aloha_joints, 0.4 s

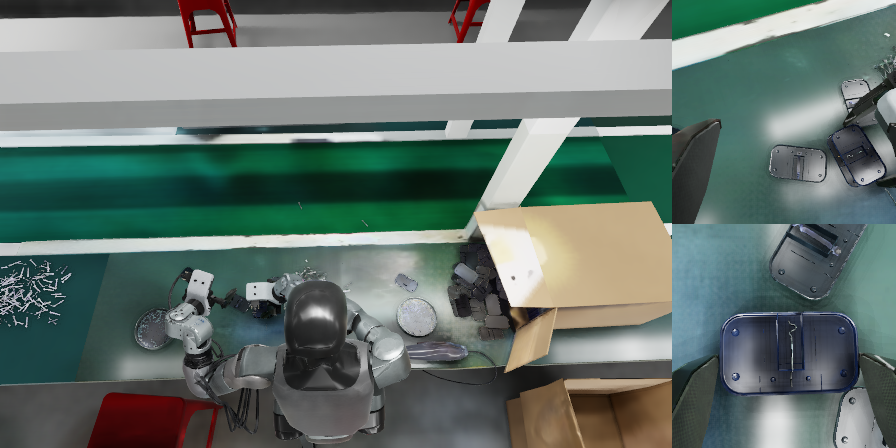R joints -76 18 51 43 3 46 45, 217 193 27, -6 56 -82, 100 8 -2, 68. L joints -5 49 53 -42 2 84 -83, 220 286 176, 75 -28 -60, -34 -94 2, 82. Camera -145 -21 1158, 49 0 -87, 1 -100 0
[-0.086, 0.850, 0.922, -0.737, 0.037, 1.472, -1.445, 1.00, -1.331, 0.322, 0.885, 0.747, 0.052, 0.805, 0.786, 0.84]

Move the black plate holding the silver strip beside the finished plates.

[-0.086, 0.850, 0.922, -0.737, 0.037, 1.472, -1.445, 1.00, -1.335, 0.344, 0.890, 0.810, 0.048, 0.741, 0.778, 0.70]
